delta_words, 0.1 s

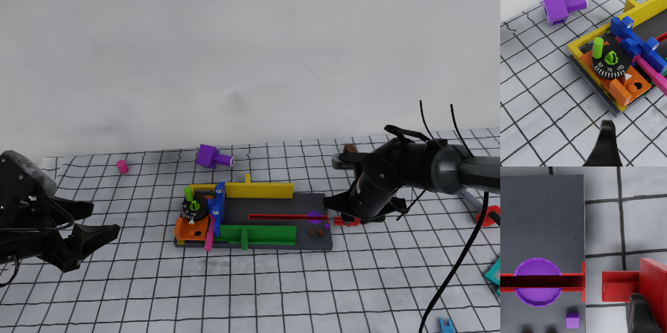R 191 530 355, 2 97 24, 100 0 -6, 26. L -235 370 251, 49 63 60, 78 -1 -63, 59. Camera 577, -3 72 69, 100 4 0

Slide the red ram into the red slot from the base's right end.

R left 3 down 3 away 4 tipaway 1 close 26 L right 0 tipaway 0 open 1
